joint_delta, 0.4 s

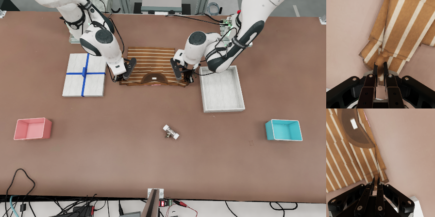R joints -3 20 40 -143 -33 156 -4, 341 -221 25, 0 1 -100, 94 -35 0, 12. L joints 2 28 -43 -135 40 151 -3, 346 163 26, 0 0 -100, -95 -32 0, 12. Camera 837 30 933, -31 0 -95, -2 100 0

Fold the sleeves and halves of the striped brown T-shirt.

R500497500497498500503488 L500500500500500500500489
